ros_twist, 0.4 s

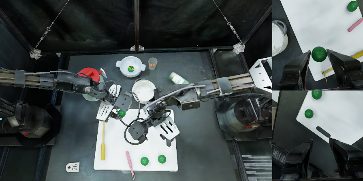R -82 -83 157, -26 -10 -96, 81 52 -27, 35. L 13 73 116, -17 -45 -88, -93 38 -1, 35. Camera -223 11 811, 44 0 -90, -3 -100 -1

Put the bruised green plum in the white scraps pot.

right_twist: {linear: {x: -0.019, y: 0.033, z: -0.021}, angular: {x: 0.04, y: 0.25, z: 0.38}}
right_gripper: {position: 0.034}
left_twist: {linear: {x: 0.117, y: -0.082, z: -0.006}, angular: {x: 0.02, y: 0.00, z: 0.09}}
left_gripper: {position: 0.031}
